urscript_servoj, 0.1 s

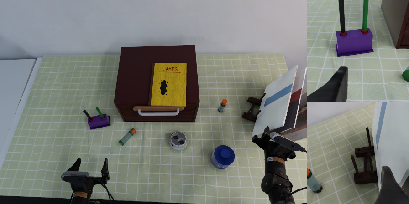R joints -10 59 -15 17 -20 -2, 298 -368 182, 89 -27 -37, -36 -92 -18, 35. L joints 3 0 -1 -6 24 3, 168 300 146, 95 3 -30, 3 -100 0, 100. Camera 3 -11 945, 47 10 -88, 7 -99 -8
servoj([-0.1676, 1.0331, -0.2673, 0.2936, -0.3483, -0.0338]) # right
rq_move(165) # right
servoj([0.0519, -0.0062, -0.0137, -0.1031, 0.4222, 0.0608]) # left
rq_move(0) # left

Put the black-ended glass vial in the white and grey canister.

servoj([-0.0767, 0.9894, -0.2205, 0.2372, -0.3291, -0.0746]) # right
rq_move(128) # right
